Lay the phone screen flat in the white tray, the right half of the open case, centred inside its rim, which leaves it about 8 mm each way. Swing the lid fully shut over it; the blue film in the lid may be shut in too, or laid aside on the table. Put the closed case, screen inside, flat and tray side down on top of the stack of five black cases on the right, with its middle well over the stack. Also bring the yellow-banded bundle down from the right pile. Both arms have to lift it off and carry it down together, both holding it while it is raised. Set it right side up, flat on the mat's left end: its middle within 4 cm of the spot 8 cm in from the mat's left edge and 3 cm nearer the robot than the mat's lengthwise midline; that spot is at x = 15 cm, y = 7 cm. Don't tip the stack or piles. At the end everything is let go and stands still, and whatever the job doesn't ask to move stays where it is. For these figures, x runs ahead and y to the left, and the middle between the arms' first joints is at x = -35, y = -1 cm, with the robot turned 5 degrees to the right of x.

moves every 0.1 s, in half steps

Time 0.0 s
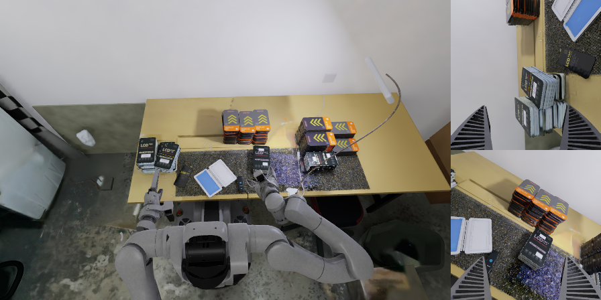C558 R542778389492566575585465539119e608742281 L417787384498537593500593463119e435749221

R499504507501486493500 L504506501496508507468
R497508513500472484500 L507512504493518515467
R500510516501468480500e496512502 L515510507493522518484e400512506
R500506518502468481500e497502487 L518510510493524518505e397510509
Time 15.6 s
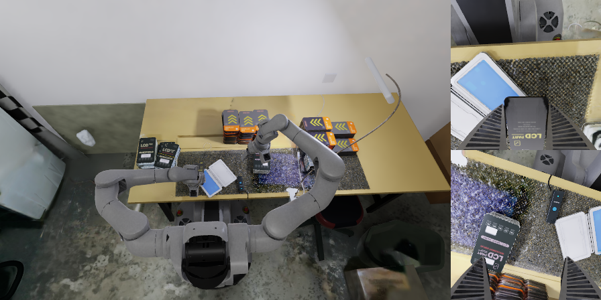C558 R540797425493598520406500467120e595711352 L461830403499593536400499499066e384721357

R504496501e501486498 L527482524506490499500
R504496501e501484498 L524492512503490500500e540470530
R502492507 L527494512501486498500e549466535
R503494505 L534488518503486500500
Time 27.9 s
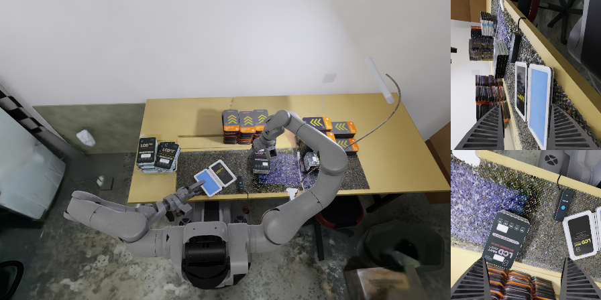C558 R547794428493598520406500467119e595697351 L469830395568541561469591473075e367723338

L496512499
L496512502500500497500
L496512502
L498516496
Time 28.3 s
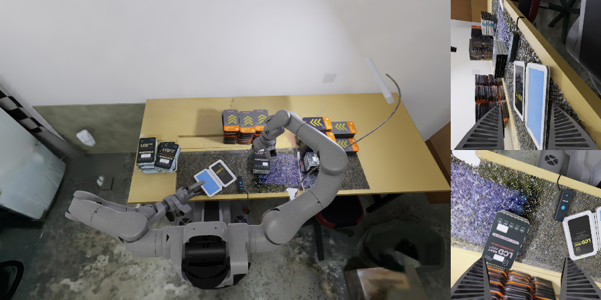C558 R547794428493598520406500467119e595697351 L468832395568540561470592474075e368724339

L498514496
L497512497
L498508499
L500504500
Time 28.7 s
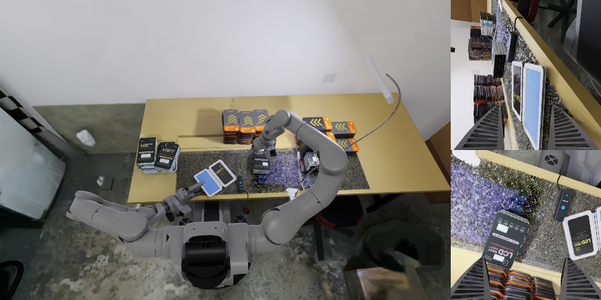C558 R547794428493598520406500467119e595697351 L468834395568540561470592474074e368725339

L500504500
L500504500
L498504499
L498504499
L498504499
L498504499
hold
L506502505
L512500510
L515496513
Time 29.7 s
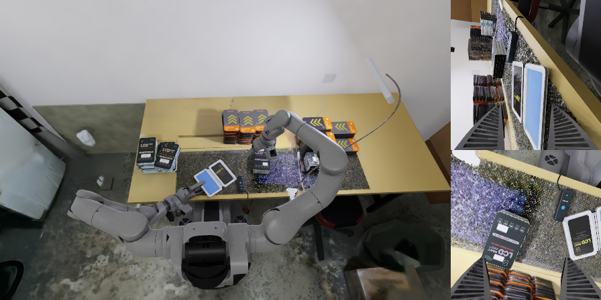C558 R547794428493598520406500467119e595697351 L469834396568540561471592473073e369725340

L515492513
L512480510
L508472509
L508458512
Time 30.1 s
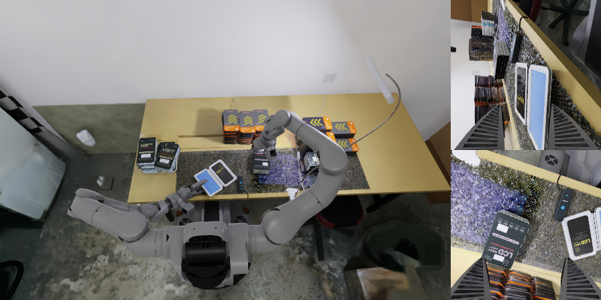C558 R547794428493598520406500467119e595697351 L472830397568541561470591472073e369723341

L511448515
L521440522
L526438529
L536440535e499482502
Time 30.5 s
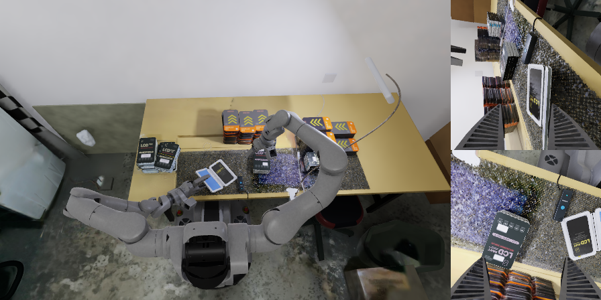C558 R547794428493598520406500467119e595697351 L477820401568540561470591473073e367718340

L543444543e505488512
L534468531
L529484518
L524490515
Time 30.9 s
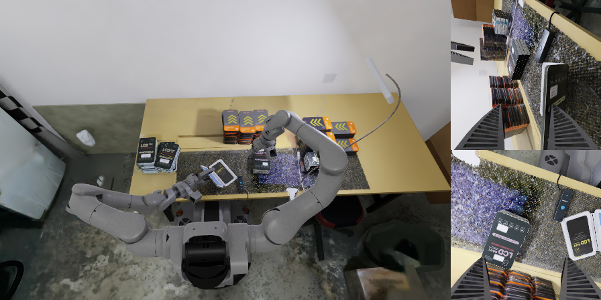C558 R547794428493598520406500467119e595697351 L483814407568540561470592473073e369717343

L524492515
L523492516
L518494512
L517498514
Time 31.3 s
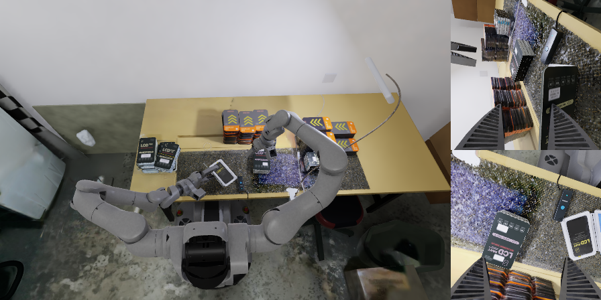C558 R547794428493598520406500467119e595697351 L487812409568540561471592473073e372717347

L519502518
L523504519
L524506517
L523506516e517516514
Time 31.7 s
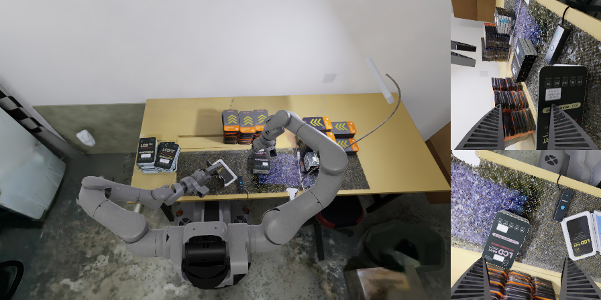C558 R547794428493598520406500467119e595697351 L492812413568540561471592473073e375718350

L514504511e508514506
L511510509
L518510512
L521512515
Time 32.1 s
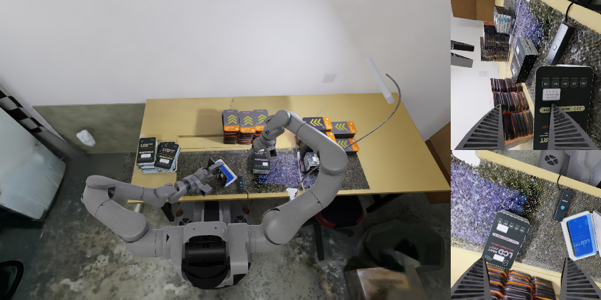C558 R547794428493598520406500467119e595697351 L495814416568540561470592473073e378720352

L523514516
L517510514
L515512513
L516514516
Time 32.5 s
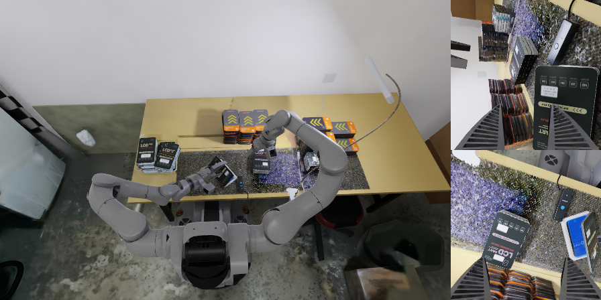C558 R547794428493598520406500467119e595697351 L499817419568540561470592473073e382722355

L517518514
L518518512
L503504500
L489492488
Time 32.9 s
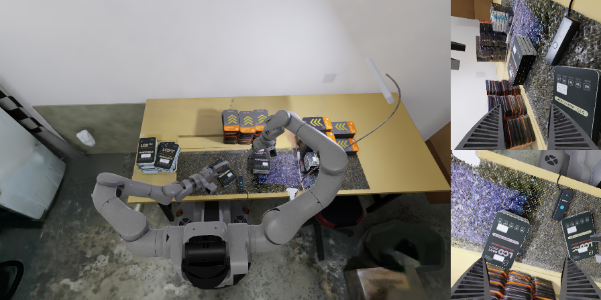C558 R547794428493598520406500467119e595697351 L501819419568540561470591473073e384724356

L477484487
L475480490e472494477
L475480490e471496476
L476484485
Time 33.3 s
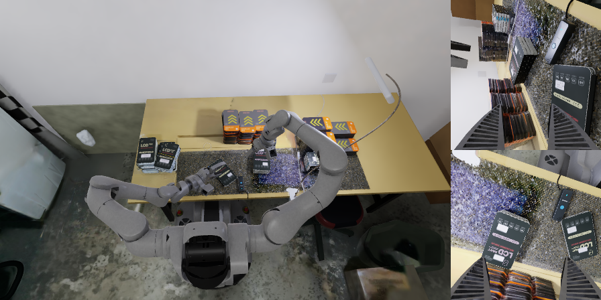C558 R547794428493598520406500467119e595697351 L496816416568540561470592473073e379723353

L477486484
L485486493
L488490490504498498500
L485494480506498499500
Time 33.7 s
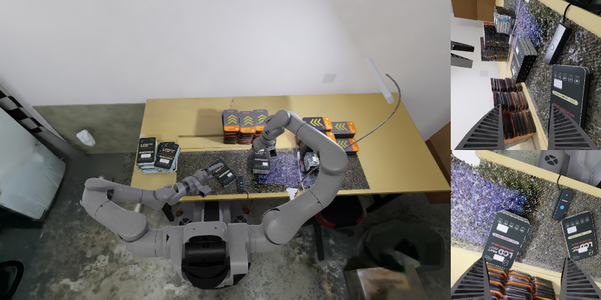C558 R547794428493598520406500467119e595697351 L494814413568539562471592474073e376722350

L481496476504496501500
L480492481504494501500
L481494479506494499500
L481496479506496499500
